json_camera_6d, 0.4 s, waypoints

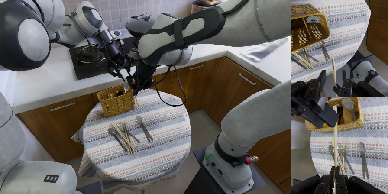R -48 -20 756, -36 70 62, 88 4 47, 5. L -90 -97 804, 51 80 33, 86 -49 -13, 34. Camera 791, 0 -68 -73
{"right": {"position": [-0.048, -0.020, 0.756], "rotation": [-0.308, -0.717, 0.626, 0.880, 0.036, 0.474], "gripper": 0.005}, "left": {"position": [-0.090, -0.097, 0.804], "rotation": [-0.055, -0.350, 0.935, 0.860, -0.493, -0.133], "gripper": 0.034}}

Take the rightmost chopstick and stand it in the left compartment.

{"right": {"position": [-0.048, -0.020, 0.756], "rotation": [-0.307, -0.717, 0.626, 0.880, 0.037, 0.474], "gripper": 0.000}, "left": {"position": [-0.082, -0.086, 0.824], "rotation": [-0.042, -0.349, 0.936, 0.859, -0.492, -0.145], "gripper": 0.034}}
